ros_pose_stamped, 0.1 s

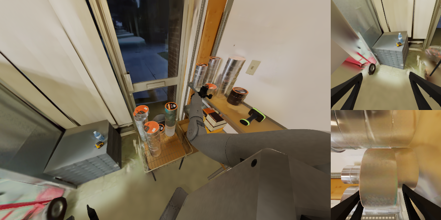R 392 -968 70, -17 -99 -2, 0 2 -100, 69. L 444 249 37, 93 0 -38, -11 -95 -28, 89. Base. Head -51 43. Camera 180 -6 601, 47 -56 -68, -77 -63 -1
right_pose: {position: {x: 0.3920, y: -0.9683, z: 0.0699}, orientation: {x: -0.061, y: -0.710, z: 0.699, w: 0.060}}
right_gripper: {position: 0.0689}
left_pose: {position: {x: 0.4435, y: 0.2495, z: 0.0367}, orientation: {x: -0.821, y: 0.127, z: -0.550, w: 0.086}}
left_gripper: {position: 0.0894}
base: {forward: 0.0000, left: 0.0000, turn_left: 0.000}
head: {pan: -0.882, tilt: 0.756}

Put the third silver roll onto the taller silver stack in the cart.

right_pose: {position: {x: 0.3928, y: -0.9678, z: 0.0711}, orientation: {x: -0.060, y: -0.707, z: 0.702, w: 0.060}}
right_gripper: {position: 0.0679}
left_gripper: {position: 0.0893}
